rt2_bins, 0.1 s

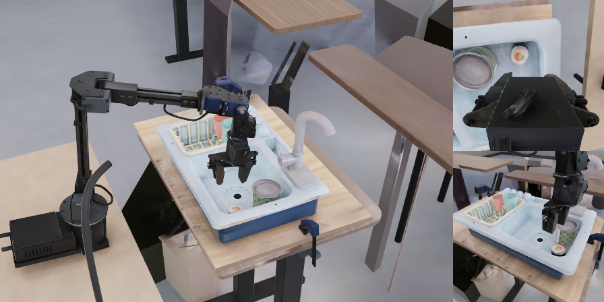R 289 -118 143, -14 1 -99, -98 12 14, 40. Camera -61 -873 824, 33 73 -60, 91 -42 -1

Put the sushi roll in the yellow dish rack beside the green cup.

0 128 125 124 127 129 118 54
